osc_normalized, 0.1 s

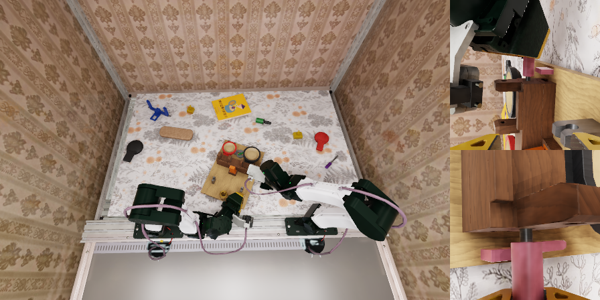R 226 -130 44, 62 27 -74, 78 -33 53, 14. L 100 -28 82, 74 -63 -24, -27 5 -96, 34. Camera -169 16 958, 49 2 -87, -1 -100 -3

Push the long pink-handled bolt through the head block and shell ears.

[0.000, 0.000, 0.000, 0.000, 0.000, 0.000, 0.78, 0.000, 0.000, 0.000, 0.000, 0.000, 0.000, 0.25]
